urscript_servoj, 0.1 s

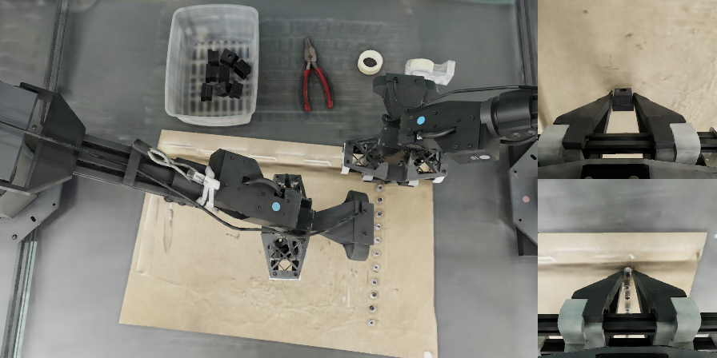R joints -7 7 40 2 43 86, 30 -168 19, -2 1 -100, -7 -100 -1, 7. L joints -8 34 -6 0 61 -9, -74 -11 24, -1 -2 -100, -100 0 1, 23. Camera -168 -18 788, 24 5 -97, 4 -100 -4
servoj([-0.1288, 0.1227, 0.6921, 0.0354, 0.7463, 1.4995]) # right
rq_move(227) # right
servoj([-0.1480, 0.5935, -0.1109, -0.0027, 1.0642, -0.1496]) # left
rq_move(162) # left

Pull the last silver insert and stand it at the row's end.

servoj([-0.1327, 0.1301, 0.6924, 0.0358, 0.7385, 1.4925]) # right
rq_move(255) # right
servoj([-0.1454, 0.6000, -0.0928, -0.0039, 1.0531, -0.1427]) # left
rq_move(255) # left
